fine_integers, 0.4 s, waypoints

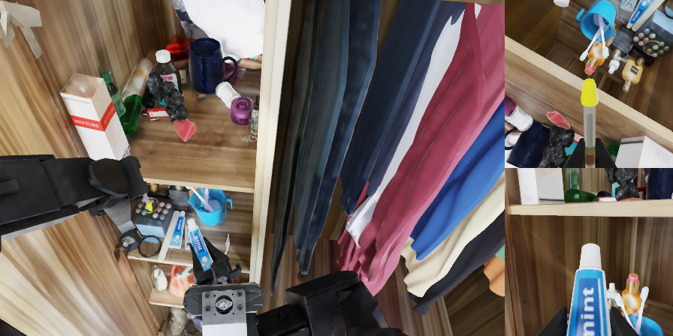R 306 57 316, 89 43 18, 44 -90 -1, 28. L 345 155 469, 59 -24 -77, -16 90 -40, 6. Camera -70 -10 983, 66 -6 -75, -6 -100 3
30587,5696,31596,-17765,-3946,-21154,2827,34528,15471,46918,-3728,24859,-4587,610

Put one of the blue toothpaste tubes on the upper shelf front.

31605,3819,42339,-17842,-3509,-22331,1804,34527,15469,46916,-3724,24867,-4571,177
